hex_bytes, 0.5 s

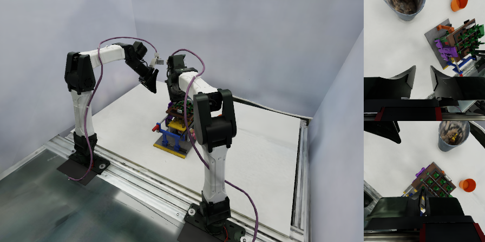R -36 485 745, -21 68 70, 96 -1 29, 5. L -157 504 887, 63 77 10, 47 -28 -84, 44. Camera 692, -1 63 77, 100 1 0

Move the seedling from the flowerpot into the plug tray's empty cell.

78D800863800800800FFF8008008008008008007EC
